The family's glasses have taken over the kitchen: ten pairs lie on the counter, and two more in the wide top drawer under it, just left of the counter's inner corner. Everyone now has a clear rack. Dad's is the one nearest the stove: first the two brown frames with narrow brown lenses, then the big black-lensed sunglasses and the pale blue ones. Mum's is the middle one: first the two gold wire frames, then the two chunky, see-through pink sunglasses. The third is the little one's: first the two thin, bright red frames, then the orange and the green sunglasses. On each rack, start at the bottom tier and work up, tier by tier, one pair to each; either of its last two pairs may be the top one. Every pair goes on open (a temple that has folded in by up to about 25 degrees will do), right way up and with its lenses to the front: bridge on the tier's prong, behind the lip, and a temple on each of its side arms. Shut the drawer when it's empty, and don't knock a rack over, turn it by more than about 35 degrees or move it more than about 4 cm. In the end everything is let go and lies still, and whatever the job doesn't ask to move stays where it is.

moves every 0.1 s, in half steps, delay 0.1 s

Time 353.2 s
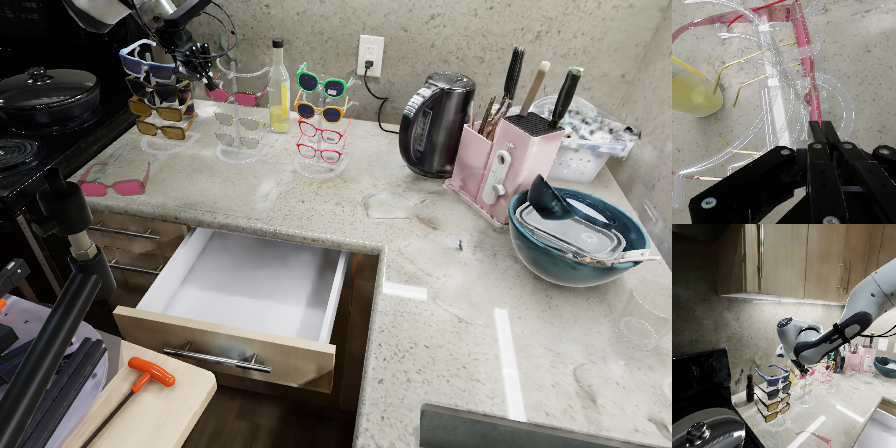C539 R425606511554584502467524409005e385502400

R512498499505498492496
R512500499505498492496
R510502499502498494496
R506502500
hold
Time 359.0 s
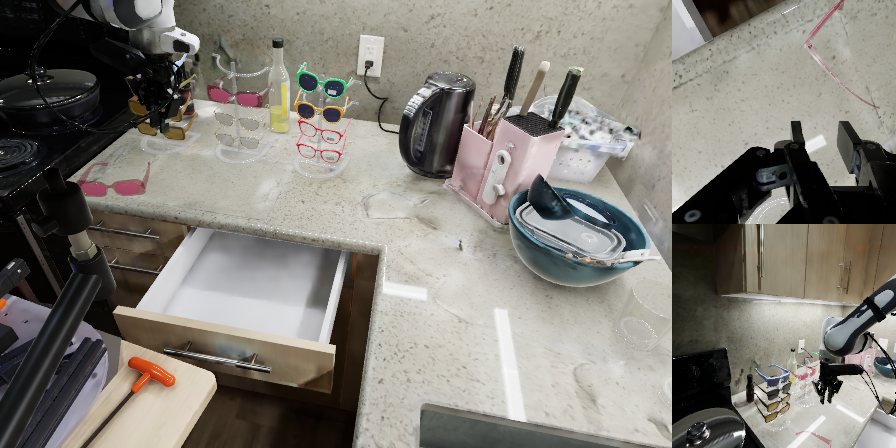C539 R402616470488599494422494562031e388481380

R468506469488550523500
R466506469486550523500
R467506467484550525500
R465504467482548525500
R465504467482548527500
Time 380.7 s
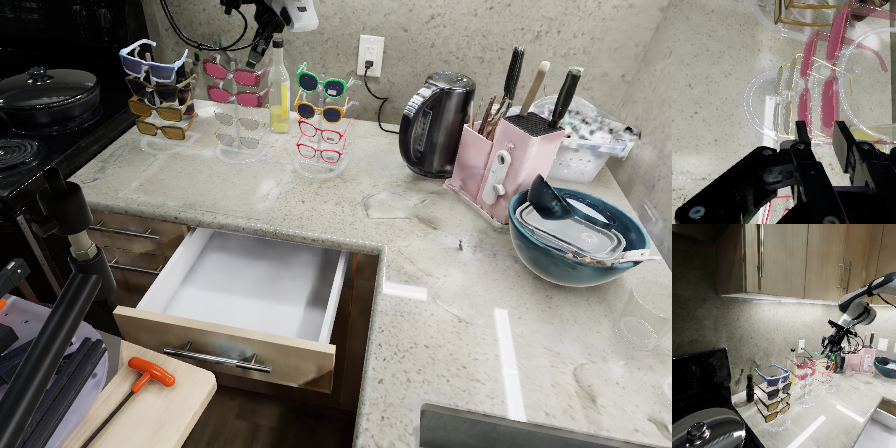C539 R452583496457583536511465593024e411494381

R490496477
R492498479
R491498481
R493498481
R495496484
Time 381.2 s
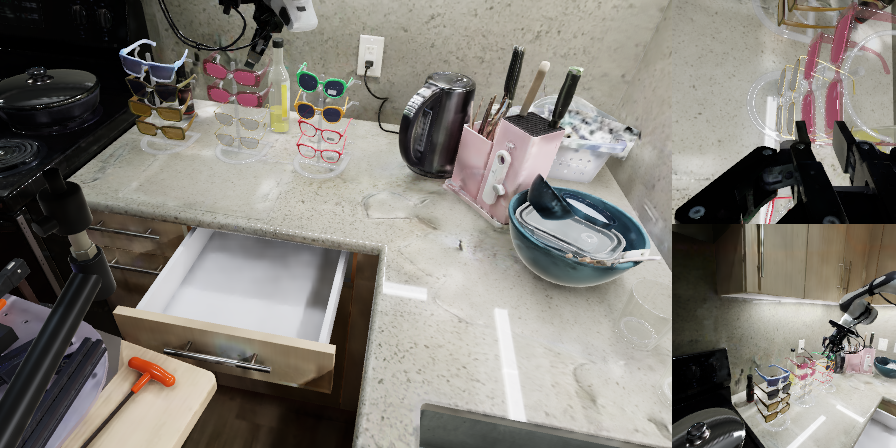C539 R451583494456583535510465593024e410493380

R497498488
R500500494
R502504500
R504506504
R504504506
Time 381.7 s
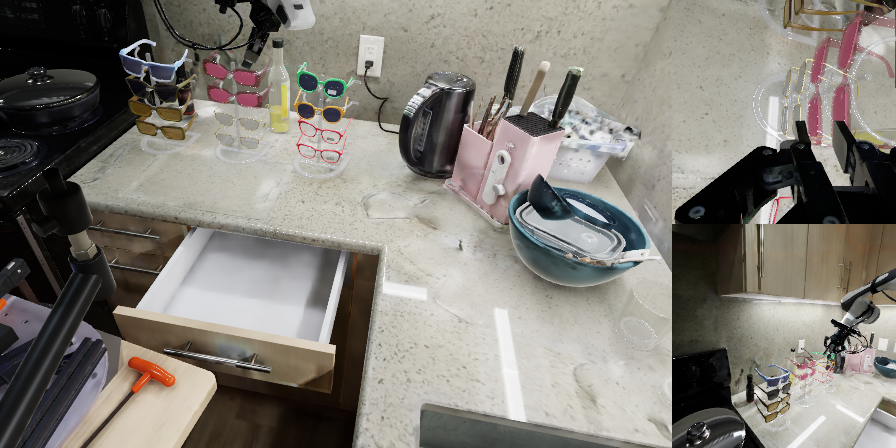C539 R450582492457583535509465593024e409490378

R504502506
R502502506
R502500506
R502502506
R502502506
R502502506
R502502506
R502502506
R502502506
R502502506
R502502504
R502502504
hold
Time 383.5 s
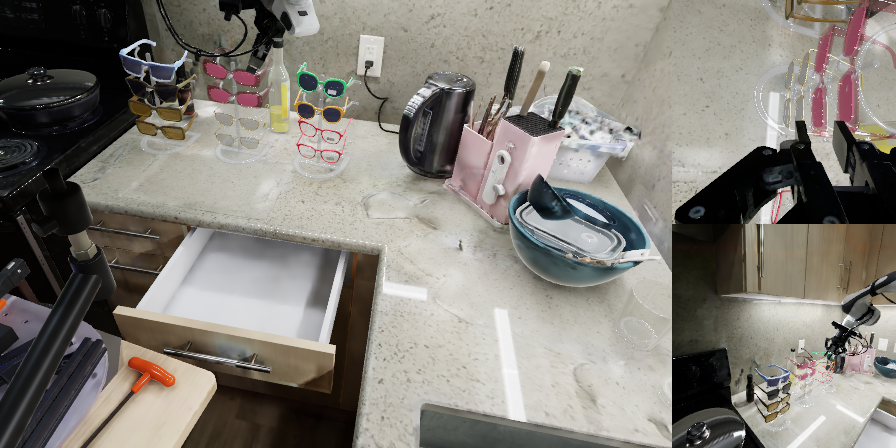C539 R454586490458583535509465593024e410492378

R595620343502496504500e540512471
R599634313e547514466
R596640287504498504500e549514460
R583642266506500504500e548514456
R546594329506500504500e531504464
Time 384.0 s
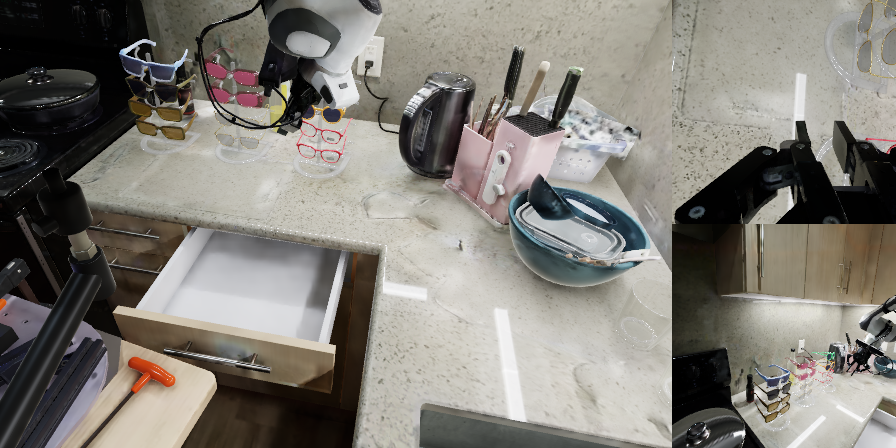C539 R475610460457583535509465593024e419496374

R535592320506500502500e529504462
R524592303506500502500e529504460
R519604265508502501500e534506453
R511610236510504501500e539510445
R498576305508504501500e528504456
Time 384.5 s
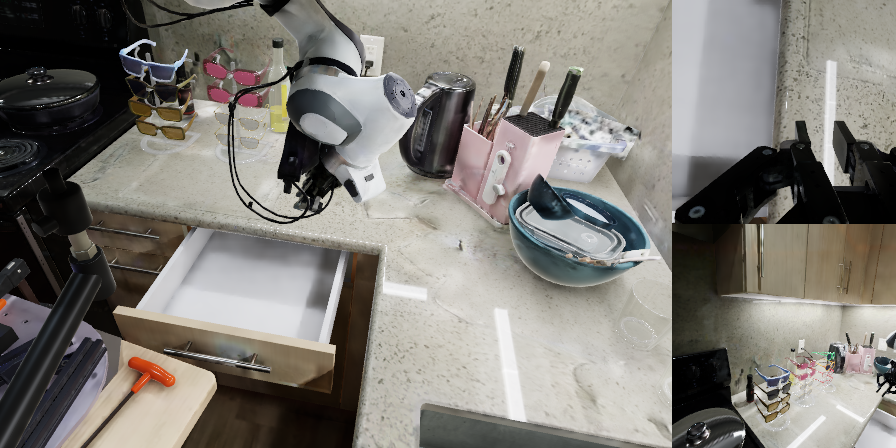C539 R485631421457582538510462592024e426500368

R483568312508506501500e526504456
R470560321508504499500e522502458
R460560306508506497500e520502455
R450558301508506495500e522504452
R447548317508508495500e520502451
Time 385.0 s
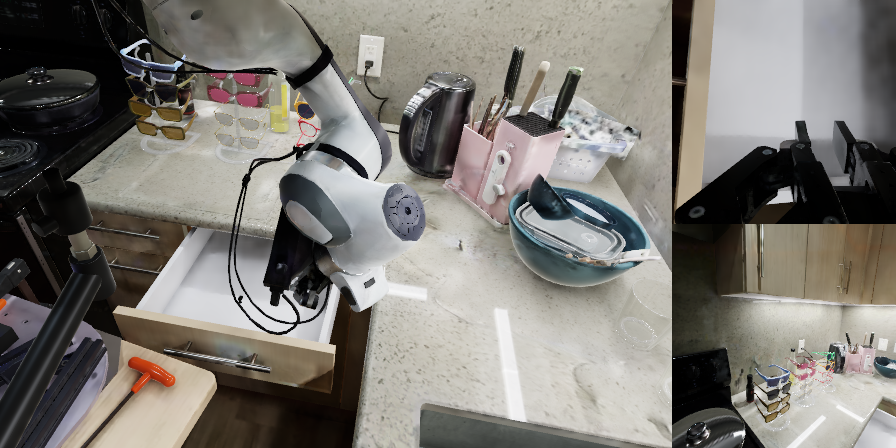C539 R485647382459581543513458590024e433503360

R446536349506506495500e516500457
R451524390506506496500e509498469
R459512432e504494480
R470504469e499492490
R476498494
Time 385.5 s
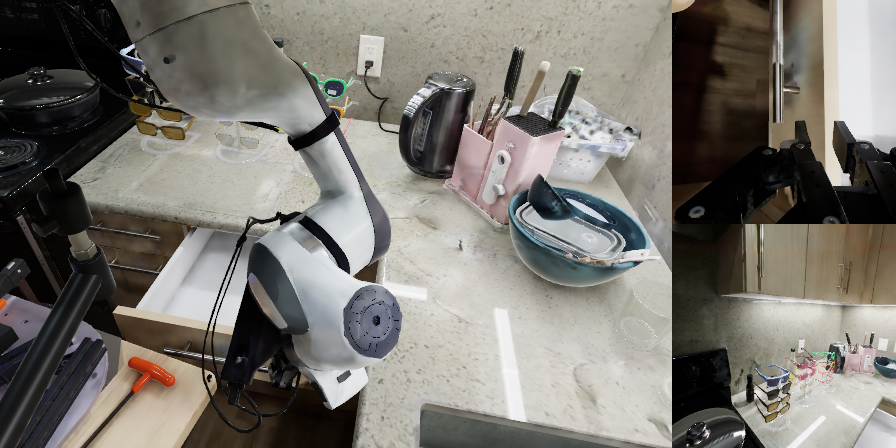C539 R479654355464581547515455588024e436505353

R482496503
R482494505
R482494503
R482494503
R484494503
R488494503
R492492503
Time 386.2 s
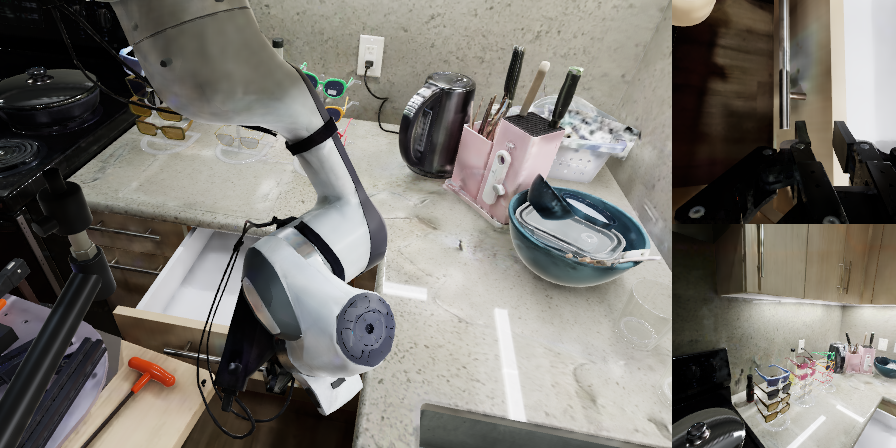C539 R477655354463580547515455588024e436505353

R496490506
R500490504
R502492504
R502496500
hold
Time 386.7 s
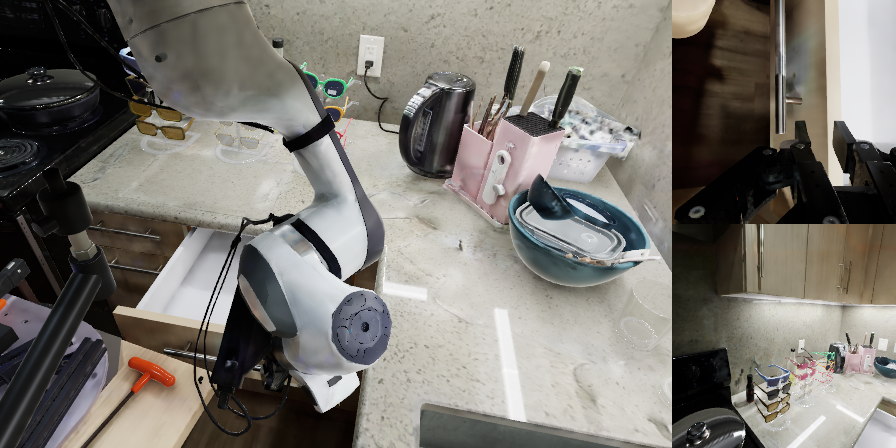C539 R477653355463580548515454588024e436504353

hold
R500504498
R500504498
R502504498
R502504498
R502504498
R502504498
R500504498
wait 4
R502520498
R502538498
R502556496
R506568496
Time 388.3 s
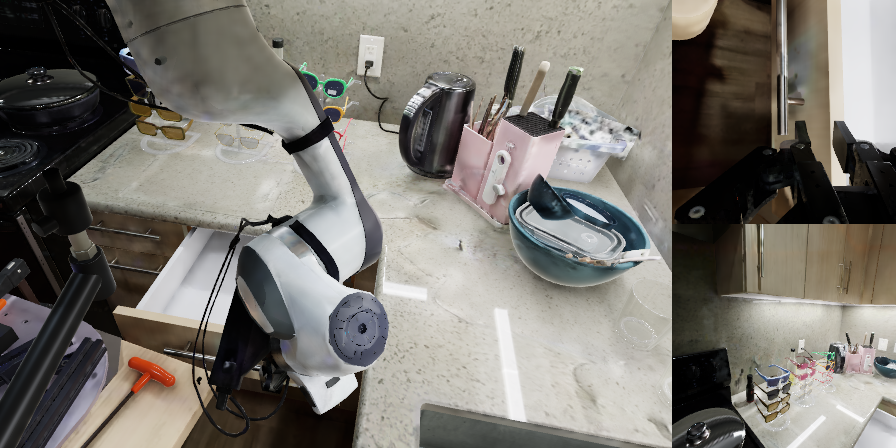C539 R476655355463580548516455588024e436505352

R510570497
R512566497
R507562507
R503554516
R500548520
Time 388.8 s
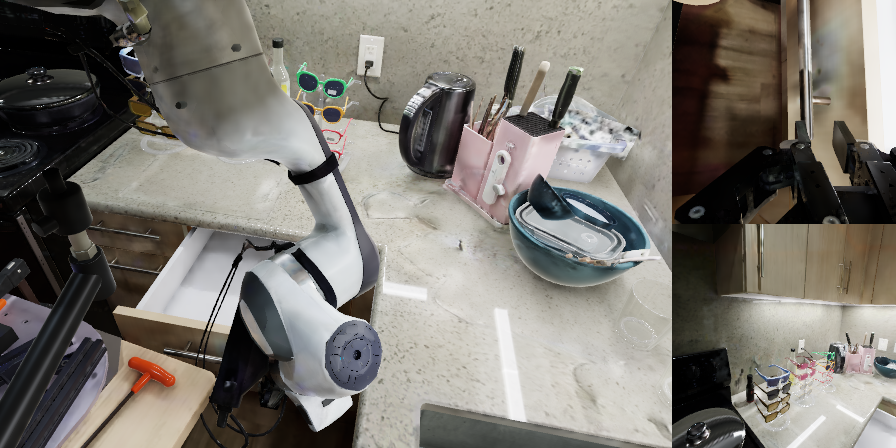C539 R475665355463580547516455588024e440512352

R498540520
R503528514
R503524510
R505522508
R503522510
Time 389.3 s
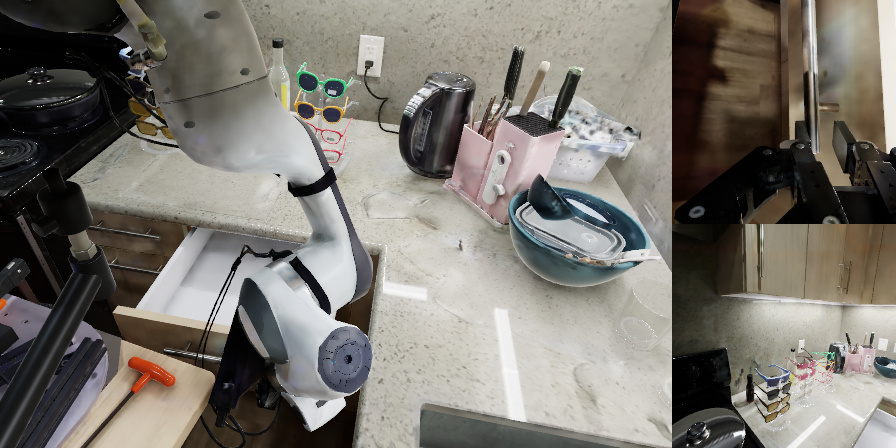C539 R473671358463580548516455588024e442516353

R503524510
R501524510
R501524510
R504520506
R506514504
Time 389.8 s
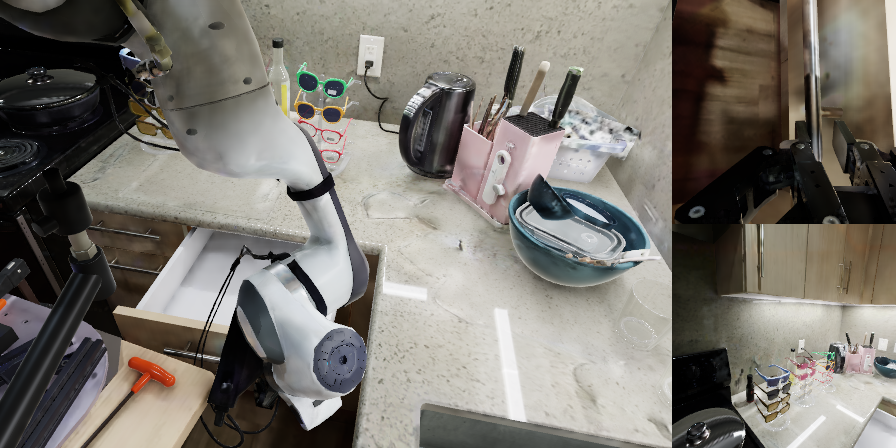C539 R472674359463580548516455588024e442518354

R508512505
R508510505
R508510505
R508508505
R508508505
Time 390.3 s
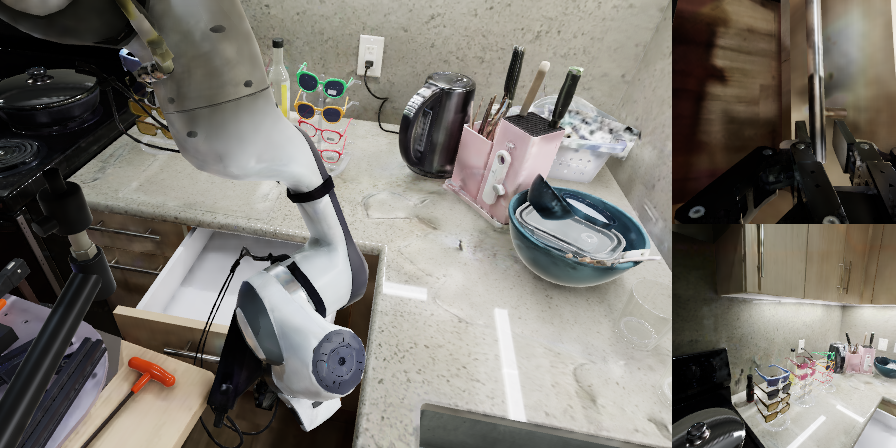C539 R472674359463580548516455588024e442519354

R508506505
R506504504
R504500504
R502498504
R502498504
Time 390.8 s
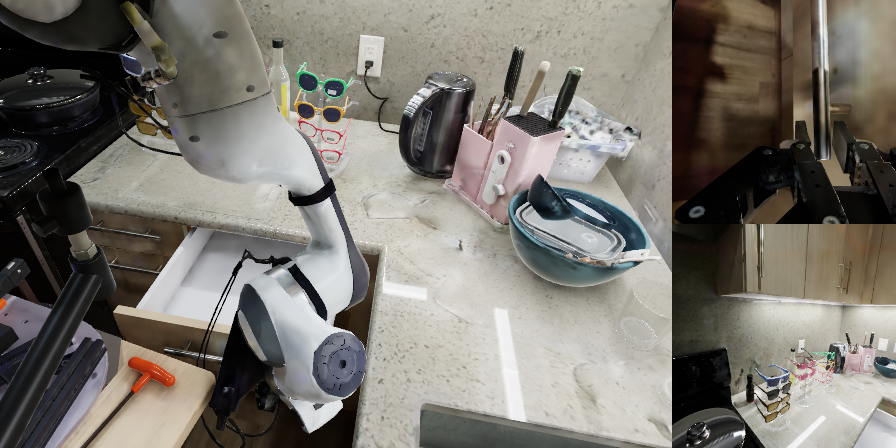C539 R473675359464580548515454588024e443520354

R502498504
R502498504500500500476
R500498502500500500476
R498498500500500500480
R496496498500500502487
R496496496500500502487
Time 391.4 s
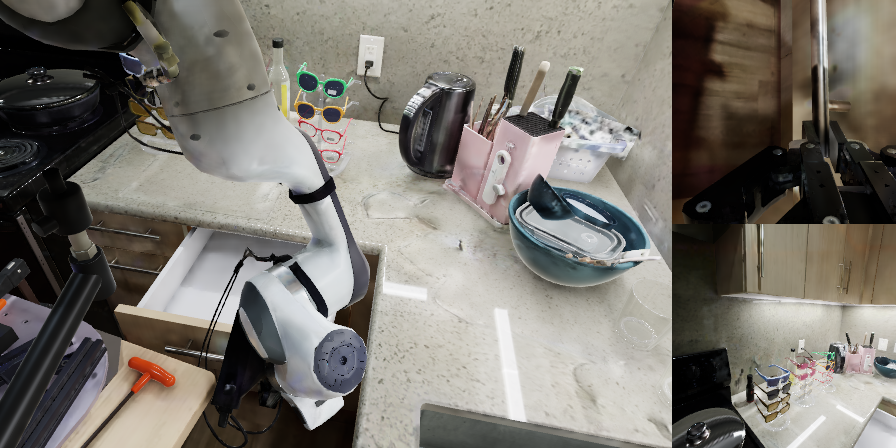C539 R473676360464580548515454588013e442520355

R496496496500500502487
R496496496
R496496496
R496496496
R496496496
R499496508
R500496520
R506496549
R512496579
R512496579
R514498597500502496490
R517498608501506492490
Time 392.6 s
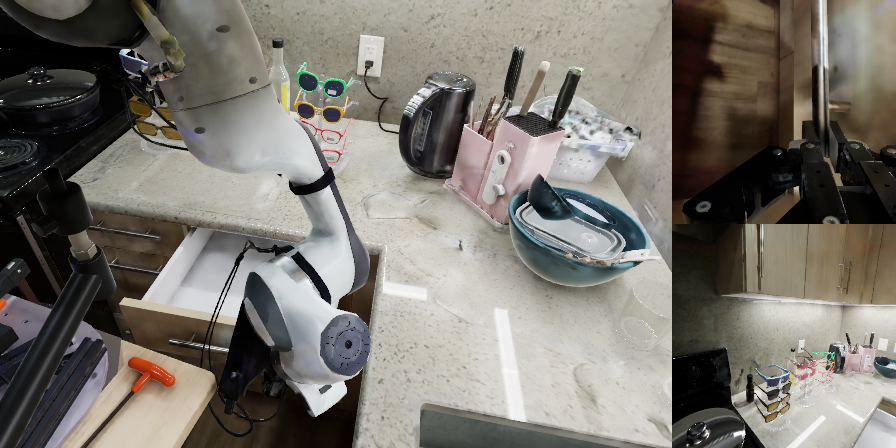C539 R474676366463581546514456588013e441520358

R516498602501508490490
R517498608510512481490
R519498610520516474490
R515498586518514475490
R514498579522516474490
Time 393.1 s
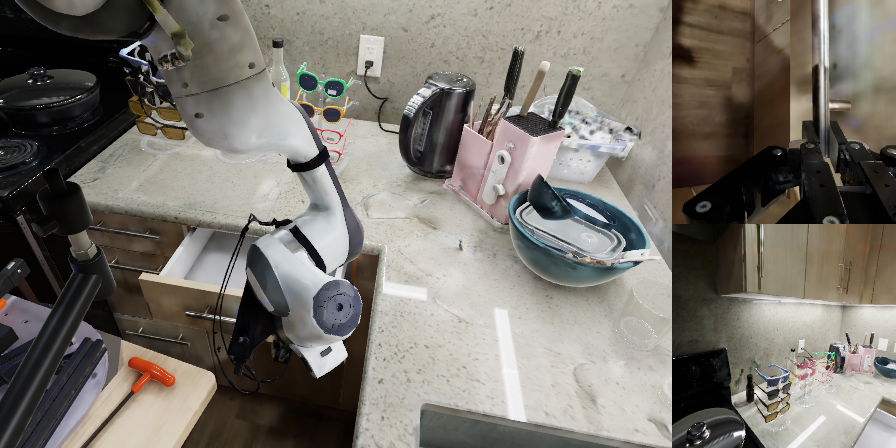C539 R478676383471580552515450585013e439520363

R514496577527516470490
R515496586531520466490
R516496594533522467490
R518496598533524469490
R518496602535524469490
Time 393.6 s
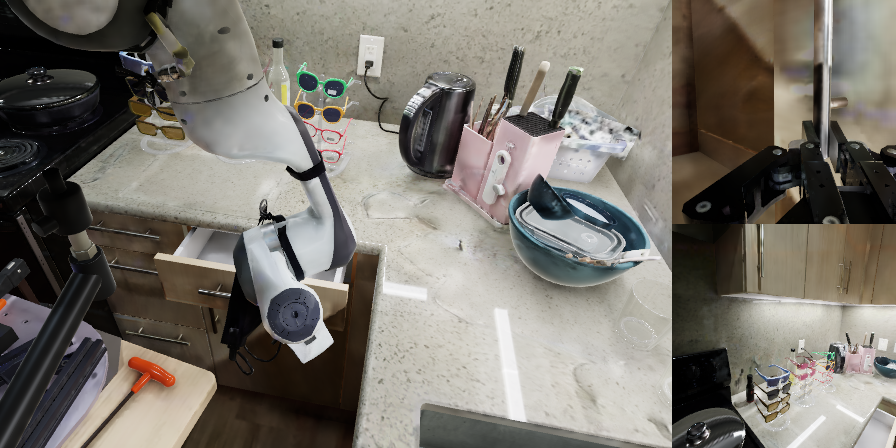C539 R481675399491573568513433573013e441520360

R519496606536524471490
R519496608536524473490
R517496606538518481490
R516496600537510487490
R511496581531504492490
